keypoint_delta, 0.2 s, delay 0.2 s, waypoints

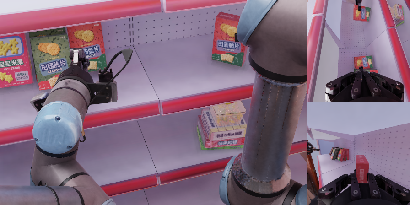R 245 562 996, -86 22 46, 47 1 88, 32. L -163 518 782, -2 21 98, 0 98 -21, 0. Camera 661, 0 63 78, 100 0 0

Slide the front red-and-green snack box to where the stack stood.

R517506504516501530486501475 L500500500500505498500496500
